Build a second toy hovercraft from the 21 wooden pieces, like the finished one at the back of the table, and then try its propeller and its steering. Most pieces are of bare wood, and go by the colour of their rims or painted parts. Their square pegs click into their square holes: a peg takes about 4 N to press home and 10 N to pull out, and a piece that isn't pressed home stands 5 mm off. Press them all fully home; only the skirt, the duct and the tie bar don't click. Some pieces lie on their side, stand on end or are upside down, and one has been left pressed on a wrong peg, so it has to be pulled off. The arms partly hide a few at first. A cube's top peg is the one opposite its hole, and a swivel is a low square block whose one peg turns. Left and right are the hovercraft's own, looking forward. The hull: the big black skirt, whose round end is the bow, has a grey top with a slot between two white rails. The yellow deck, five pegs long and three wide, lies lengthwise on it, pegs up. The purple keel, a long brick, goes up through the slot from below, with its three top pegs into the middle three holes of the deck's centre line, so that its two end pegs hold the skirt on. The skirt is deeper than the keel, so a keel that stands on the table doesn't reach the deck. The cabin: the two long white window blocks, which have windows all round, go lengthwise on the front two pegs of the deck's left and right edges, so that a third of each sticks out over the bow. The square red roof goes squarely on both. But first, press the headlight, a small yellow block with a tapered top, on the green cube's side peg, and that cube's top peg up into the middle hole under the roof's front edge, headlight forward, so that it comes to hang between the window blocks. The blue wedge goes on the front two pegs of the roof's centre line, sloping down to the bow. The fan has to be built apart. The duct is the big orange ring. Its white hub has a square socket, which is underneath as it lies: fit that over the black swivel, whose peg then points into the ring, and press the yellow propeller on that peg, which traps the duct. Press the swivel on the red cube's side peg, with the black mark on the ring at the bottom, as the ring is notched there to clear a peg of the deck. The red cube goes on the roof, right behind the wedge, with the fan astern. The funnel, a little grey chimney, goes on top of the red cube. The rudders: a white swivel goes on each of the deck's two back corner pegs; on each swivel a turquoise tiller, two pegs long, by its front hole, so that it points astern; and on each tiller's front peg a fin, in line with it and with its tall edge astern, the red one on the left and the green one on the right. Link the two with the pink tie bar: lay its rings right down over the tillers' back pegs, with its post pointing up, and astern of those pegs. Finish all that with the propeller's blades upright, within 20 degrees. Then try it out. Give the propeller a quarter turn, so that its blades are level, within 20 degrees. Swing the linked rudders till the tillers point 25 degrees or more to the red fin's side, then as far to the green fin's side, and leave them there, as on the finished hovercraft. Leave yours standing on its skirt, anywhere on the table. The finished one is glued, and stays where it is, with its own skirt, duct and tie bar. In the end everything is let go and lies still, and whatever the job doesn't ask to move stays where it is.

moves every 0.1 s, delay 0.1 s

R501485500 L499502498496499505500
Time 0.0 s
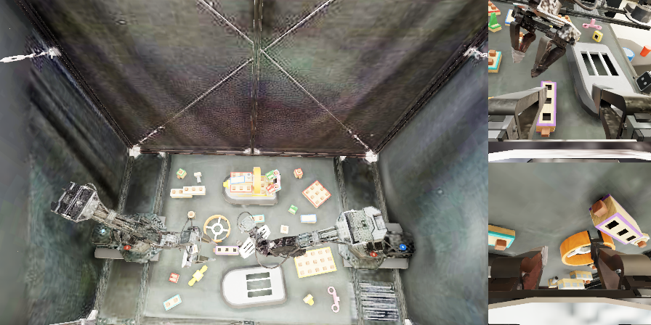C564 R497791306446576535430482431053 L472774288591539485507520598053

R501470501 L498504496491498509500
R500463501 L500502495490498509500
R507460505498506503500 L502498496491498508500
R517463510497510502500 L502497497491497508500
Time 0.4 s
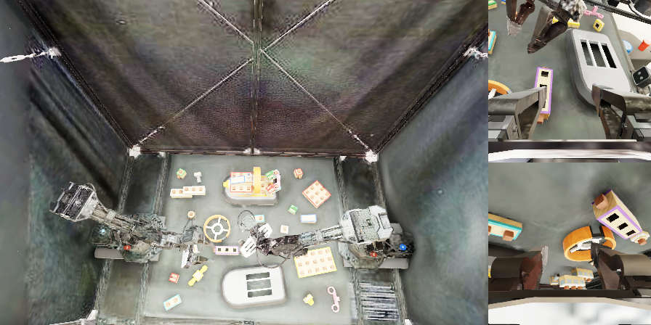C564 R500785307449578536428484432053 L470777286586549483502531595053

R524462513496512501500 L501496497491496509500
R518474510497508501500 L502494498494498505500
R522478511497509500500 L501494499494497506500
R528480511496510499500 L501494500493496507500
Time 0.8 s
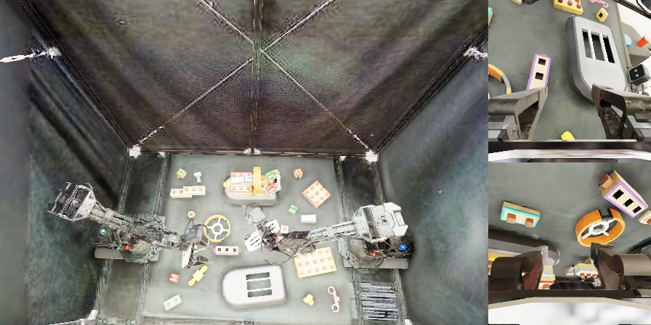C564 R507776310453580538421482442053 L469778285581556481495539592053

R535476513496512499500 L500494499491495509500
R524482510497509500500 L502493499494497505500
R525484507496508499500 L500493500494497505500
R531484506495509498500 L499493500494496507500
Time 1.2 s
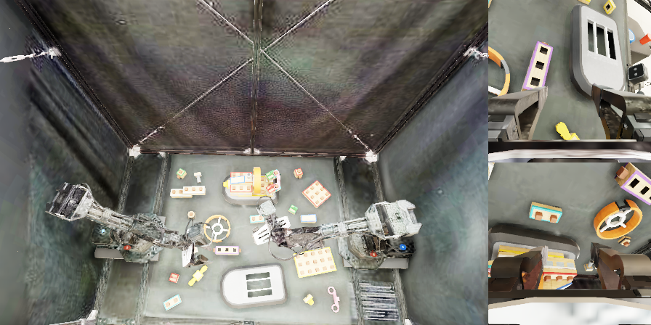C564 R517771313460583540414482452053 L467779285575563479487545588053

R538482508494511498500 L498492502493494509500
R526487507496508499500 L501492501495496506500
R526488504496508498500 L500491502496496505500
R532489502495508497500 L498491503495494507500
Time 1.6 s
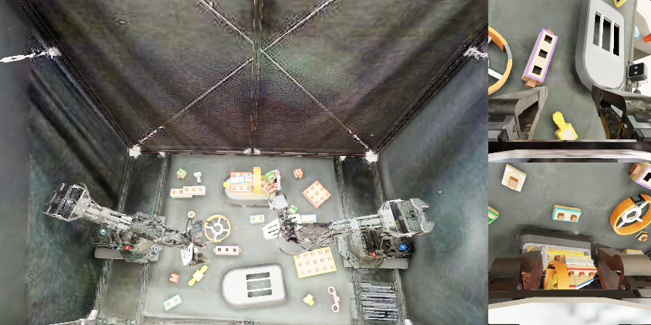C564 R527766315467586539409481463053 L465779285569569478477549584053

R540487502494510497500 L496491504494493509500
R528491503496507498500 L499492503497496505500
R528492500495507498500 L498491504497495506500
R533493498493508497500 L496491505496494507500
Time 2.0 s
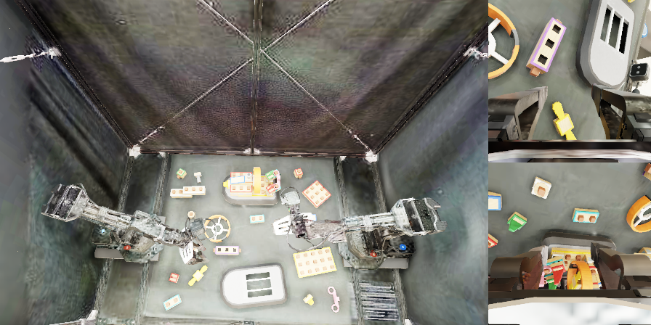C564 R539763315473589536405483473053 L462779285562575479466551579053

R540492497492509496500 L494490506495492509500
R528494499495506497500 L497491504497494505500
R528496497495505497500 L497490505497494506500
R532496494493506497500 L495488505497494507500
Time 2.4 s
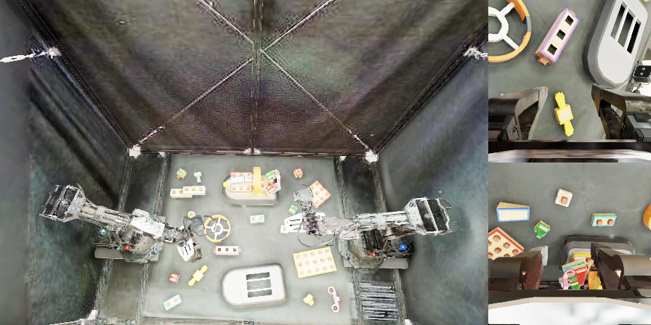C564 R550761314480593531403485482053 L459778287556580479454550573053

R539495492491507496500 L493488508497492509500
R527497495494505497500 L497490506498494505500
R527499494494505496500 L496490506498493505500
R531499490492505496500 L493489507498492506500
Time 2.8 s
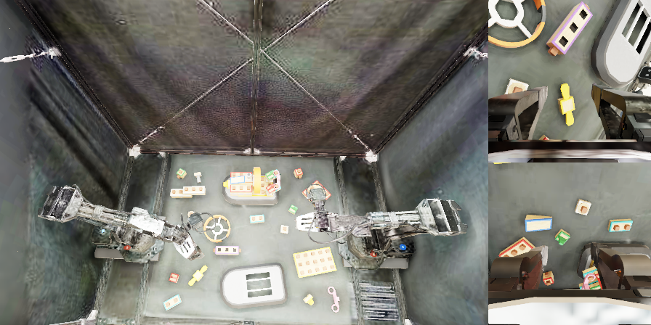C564 R561759312485596524401487490053 L455777288549585481443547568053

R539499488491506495500 L491487509498490508500
R527499492494504496500 L495489507499493505500
R526500491493503496500 L495489508499493505500
R530501487492503496500 L492488509499492507500
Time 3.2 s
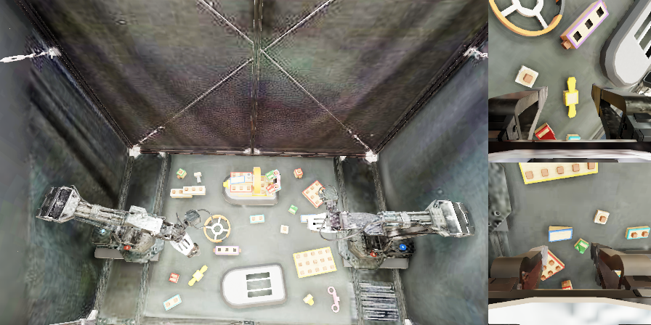C564 R572758308490598516401491496053 L451776290542589483433543561053

R537500485490504495500 L489487511499490508500
R525501489493503496500 L494489508499493505500
R525502488493503496500 L492487509500491506500
R529502485491502495500 L487486511500488508500
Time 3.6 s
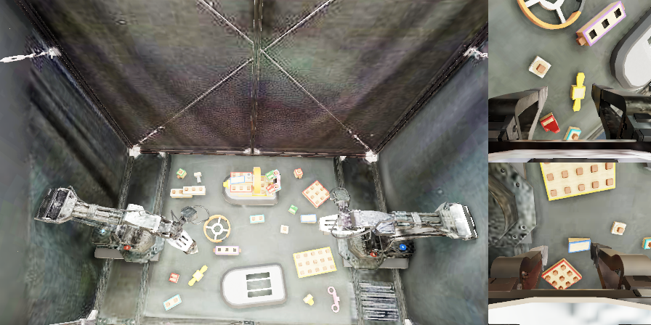C564 R583758304494600507400494500053 L447774293534593485423536553053

R527501486492502496500 L488486510500489507500
R515502492495502496500 L485484513500488508500
R505502497498501498500 L481483515501485511500
R501502500 L476481517501482512500
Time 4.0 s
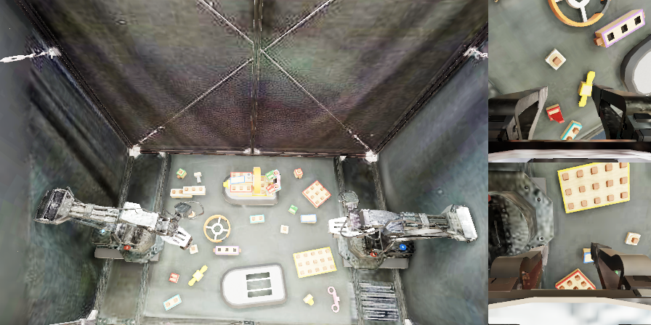C564 R590757301497600500400497502053 L440770296524597490412526540053

R500502501 L475479517502482512500
R499502501 L475480516503483511500
R499502500 L478482514503485510500
R499502500 L483484512502487507500
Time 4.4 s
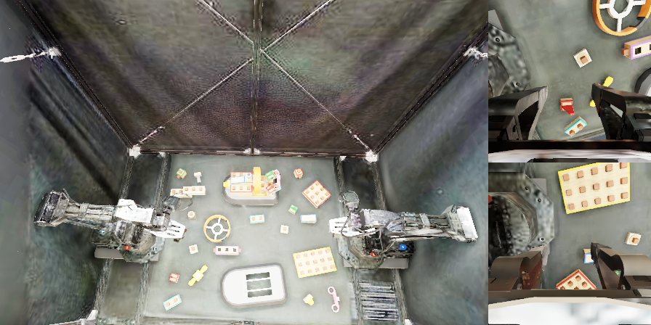C564 R590758301497600500400497502053 L431765301510599495403511521053

L491488508502492504500
L493489507502493503500
L493489506502494503500
L492490506501494503500
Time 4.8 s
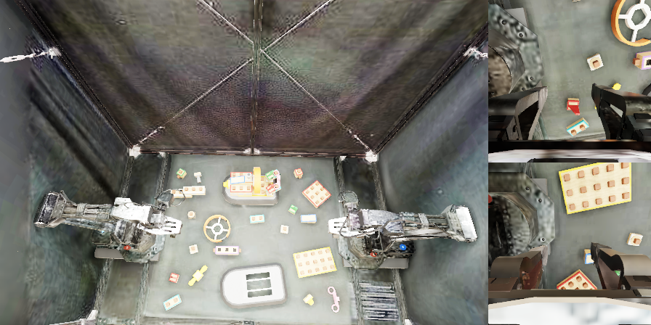C564 R590758301498600500400498502053 L427763303505600497401505513053

L494490506501494502500
L495491505501494502500
L495491504501494502500
L495491505502495502500
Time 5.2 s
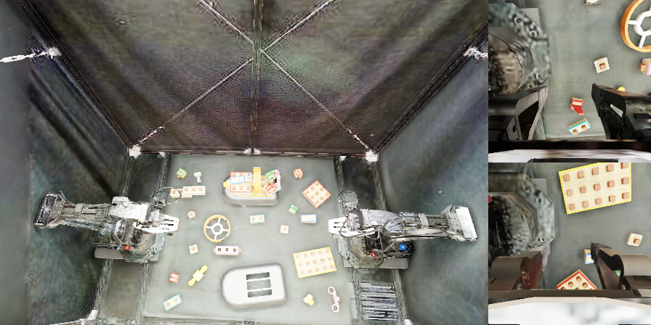C564 R590758301498600500400498502053 L424761304502600498400502507053

L495492505501495502500
L498494504501497501500
L500495503
L502495502
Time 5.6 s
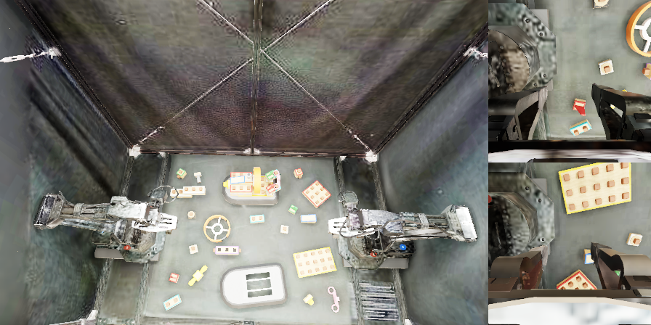C564 R590758301498600500400498502053 L422760304500600499400500504053

L502495501
L502495501
L502496502
L501497501
hold
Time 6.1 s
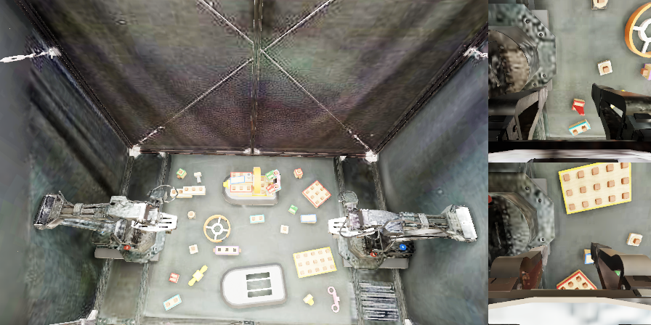C564 R590758301498600500400498502053 L423759305500600499400500504053

hold
hold
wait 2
R496504515506504499500
R491508529512508499500
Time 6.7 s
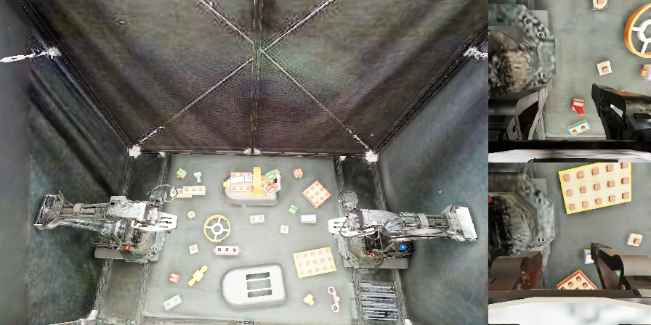C564 R590758302498600502400498503053 L423759305500600499400500503053

R491507528511508500500
R491507531512508500500
R491507535514509500500
R493506531513508500500
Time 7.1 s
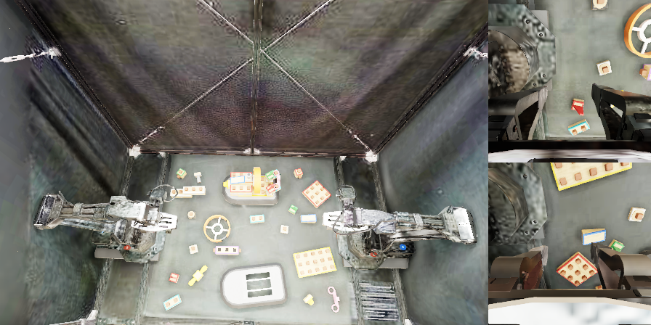C564 R586761313499599517401497513053 L423759305500600499400500503053

R493504533514507501500
R493504538515507501500
R494503535514506500500
R494503536515505500500
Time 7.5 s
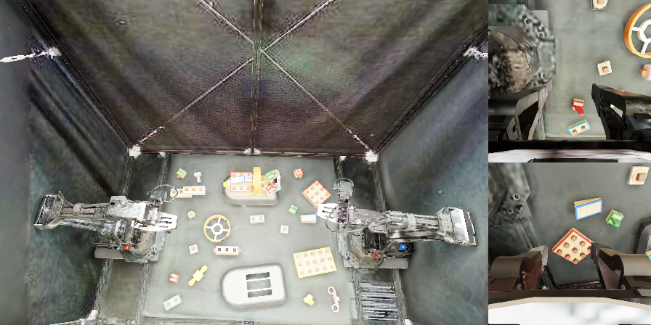C564 R583763324501594533402494521053 L423759305500600499400500503053

R494502539516504500500
R494501536515503500500
R495500538515503500500
R494499540516502500500
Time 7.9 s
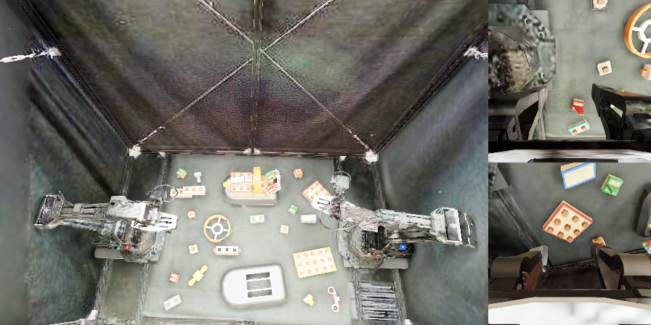C564 R581764336502587549403490523053 L423759305500600499400500503053

R495499538516502500500
R495499539516500500500
R493499540517498499500
R494498539516498499500
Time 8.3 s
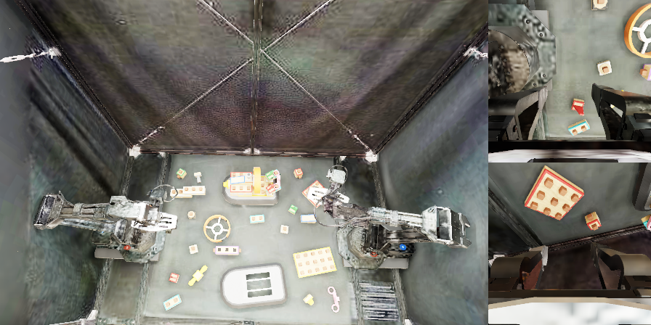C564 R578764350503576564404486522053 L423759305500600499400500503053

R492500539515495499500
R490501540515493498500
R490501536514493498500
R489507535512490497500
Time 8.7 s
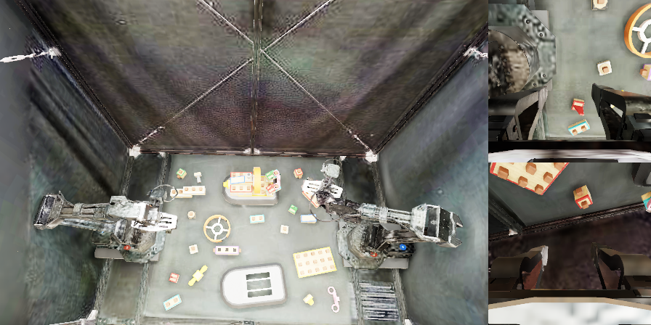C564 R575765363501564577402484514053 L423759305500600499400500503053

R486511534511486496500
R488511529508488496500
R488517524505486495500
R488525521503484494500
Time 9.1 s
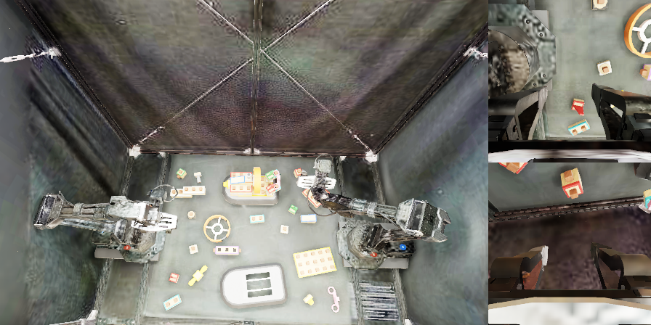C564 R570770373492556582401489498053 L423759305500600499400500503053

R491522516501486495500
R495525510498487494500
R495526506497487495500
R497527504496488495500
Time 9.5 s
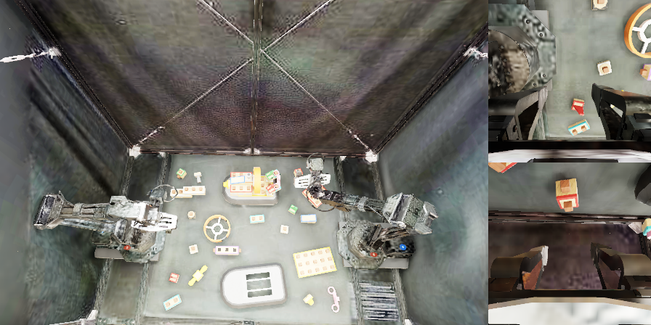C564 R566781378482559579402496481053 L423759305500600499400500503053

R499517503497492497500
R500512503498496499500
R499510503499498500500
R499510504500498500500
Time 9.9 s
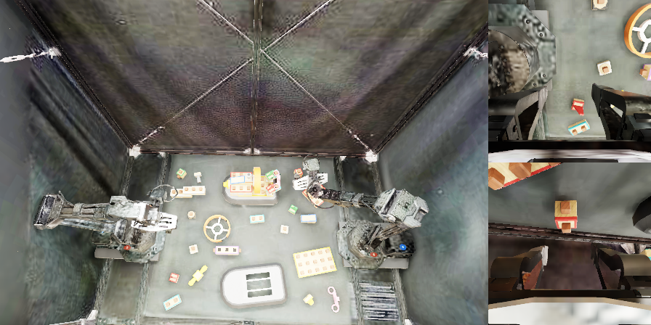C564 R566788378478563575404499473053 L423759305500600499400500503053

R500508504
R500506504500499500500
R501504503
R500503504500500500500
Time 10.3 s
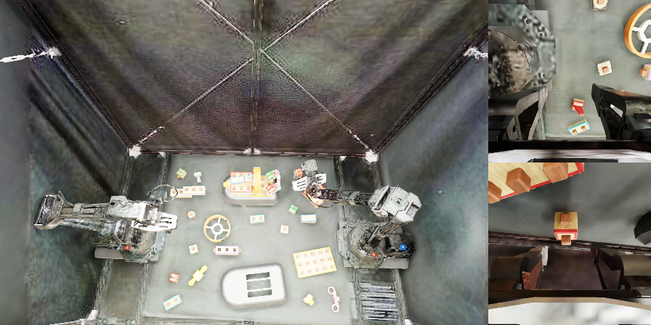C564 R566793379478564573404500471053 L423759305500600499400500503053

R499502504
R499500505501500501500
R498496505
R498494505
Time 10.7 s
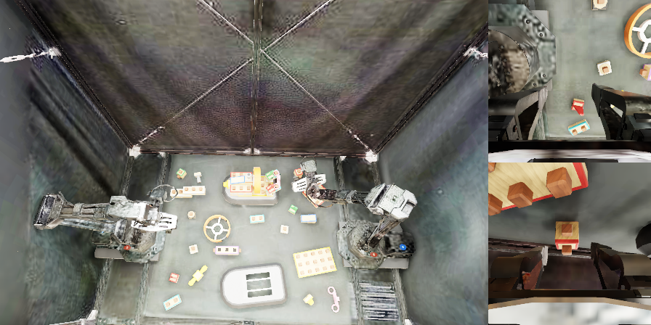C564 R566796379478566572405501470053 L423759305500600499400500503053

R498492505502500502500
R498492505502501502500
R498492504502501502500
R498492504502501503500
